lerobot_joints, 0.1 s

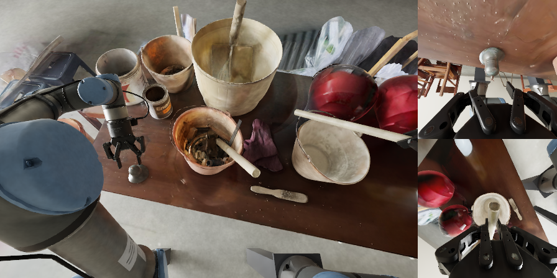R joints -95 -66 -106 -89 89 128, 344 -469 382, 17 -3 -98, -71 69 -14, 21. L joints -74 -116 -100 -106 94 1, 377 291 96, -77 -15 -62, 20 -98 -1, 67. Camera 151 1 790, 43 -1 -90, 0 -100 0
{"right_j1.pos": -95.0, "right_j2.pos": -65.6, "right_j3.pos": -105.8, "right_j4.pos": -88.7, "right_j5.pos": 89.3, "right_j6.pos": 127.6, "right_grip.pos": 24, "left_j1.pos": -73.9, "left_j2.pos": -115.5, "left_j3.pos": -99.5, "left_j4.pos": -106.2, "left_j5.pos": 94.0, "left_j6.pos": 1.4, "left_grip.pos": 76}

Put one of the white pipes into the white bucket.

{"right_j1.pos": -104.4, "right_j2.pos": -61.7, "right_j3.pos": -112.9, "right_j4.pos": -85.4, "right_j5.pos": 87.3, "right_j6.pos": 133.7, "right_grip.pos": 0, "left_j1.pos": -73.9, "left_j2.pos": -115.5, "left_j3.pos": -99.5, "left_j4.pos": -106.2, "left_j5.pos": 94.0, "left_j6.pos": 1.4, "left_grip.pos": 76}
